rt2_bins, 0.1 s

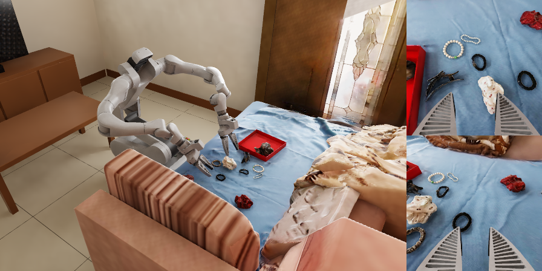R 610 -158 88, 64 24 -73, 36 -93 0, 53. L 631 66 101, 41 -13 -90, -21 -98 5, 81. Camera 1319 -1300 1257, -46 69 -56, 83 55 0

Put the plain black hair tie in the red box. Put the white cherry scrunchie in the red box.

0 130 130 127 130 126 128 156 126 123 127 127 132 128 84
